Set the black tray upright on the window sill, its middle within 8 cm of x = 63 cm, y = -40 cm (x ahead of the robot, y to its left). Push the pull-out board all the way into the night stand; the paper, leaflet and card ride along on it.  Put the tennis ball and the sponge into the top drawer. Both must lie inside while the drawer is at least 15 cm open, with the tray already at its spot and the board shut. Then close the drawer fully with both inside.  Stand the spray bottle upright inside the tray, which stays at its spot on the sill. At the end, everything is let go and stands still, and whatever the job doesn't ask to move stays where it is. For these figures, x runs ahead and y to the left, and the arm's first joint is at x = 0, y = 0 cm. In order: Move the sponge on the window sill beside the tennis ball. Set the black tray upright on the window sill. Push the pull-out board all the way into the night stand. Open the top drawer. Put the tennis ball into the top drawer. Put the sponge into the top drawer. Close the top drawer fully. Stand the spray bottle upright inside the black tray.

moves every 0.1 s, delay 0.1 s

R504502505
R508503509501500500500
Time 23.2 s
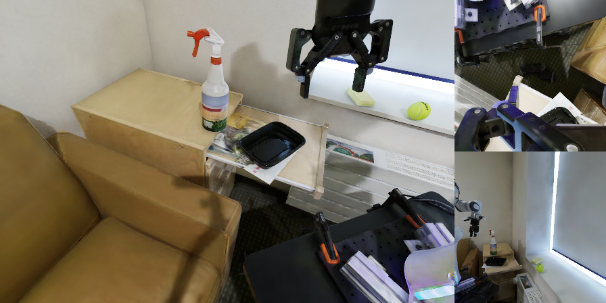C543 R550549334515596477401514491088e607441259

R519508523503501501500
R530513535504501501500
R543518549505502502500
R551521558505502502500
R555524562506502502500
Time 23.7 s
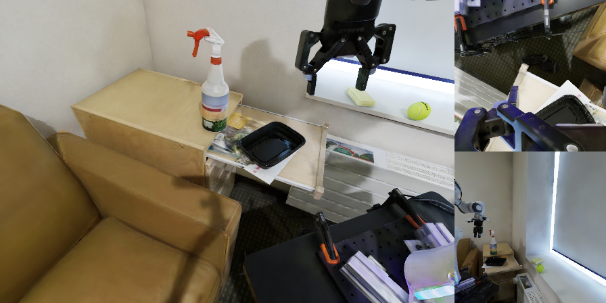C543 R557552343513597482401512494088e607441261

R556525564506501502500
R555525563506501502500
R554525563506501502500
R554524563506501502500
R554524565506501502500
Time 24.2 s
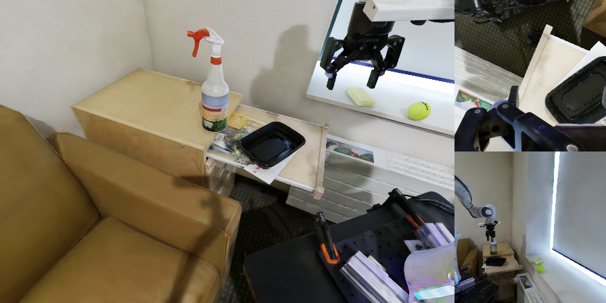C543 R577561366509599491400509498088e605440271

R554522567505501501500
R554522569505501501500
R554523571505501501500
R554524572506501501500
R555525572506501501500
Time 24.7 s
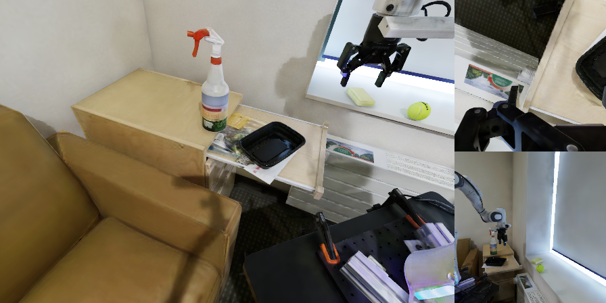C543 R597569388505600500400505502088e605441288

R555526572505501502500
R554526573505502502500
R554526574506502503500
R554526575506502503500
R554526574506501503500
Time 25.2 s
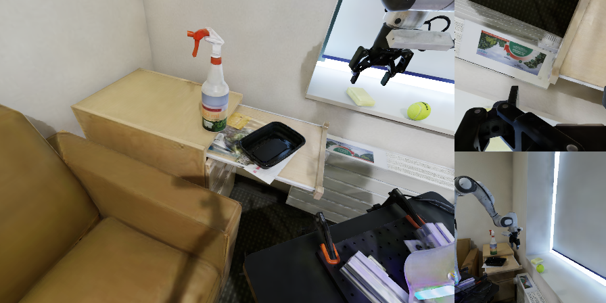C543 R617578411503600508400503506088e607446308

R554526575506501503500
R554527575507501503500
R550525571506501503500
R545524567506501503500
R535519557505501503500
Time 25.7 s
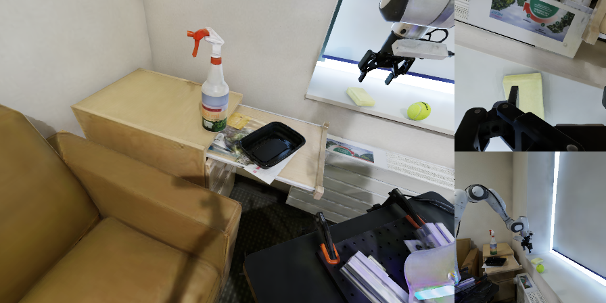C543 R636586432501599515400500509088e612457326

R526515548505500502500
R518510537504500502500
R512506529503500502500
R507502521
R505500515
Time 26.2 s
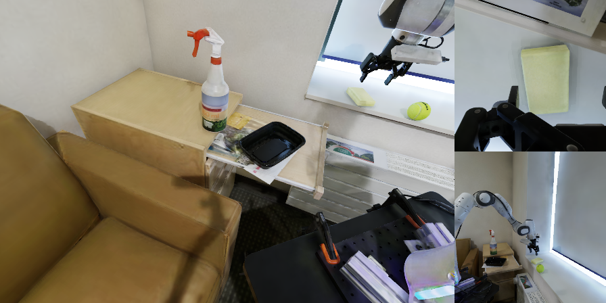C543 R645591444500598519401498510088e617466335

R503499511
R502499509
R502499508
R502499508
R502499507
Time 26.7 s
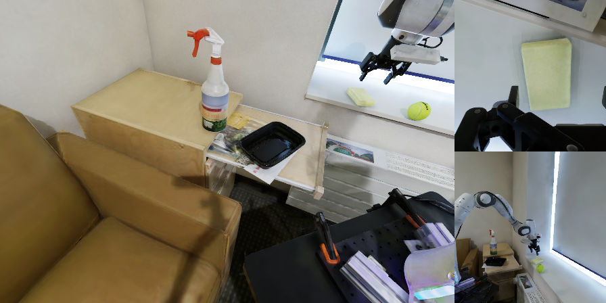C543 R645591446500598520401498510088e617467336

R502500504
hold
hold
R498500499
R498499499
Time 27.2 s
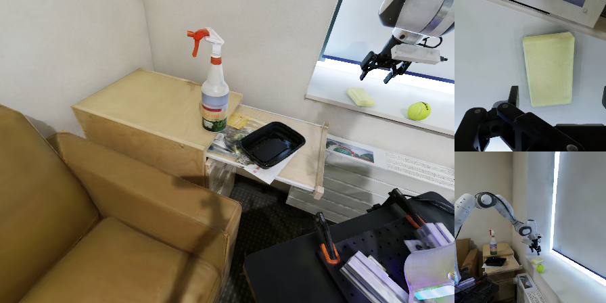C543 R646591448499598521401497510088e618468337

hold
hold
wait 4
R501508502500496500500
R503516506500493499500
R503529511500491499500
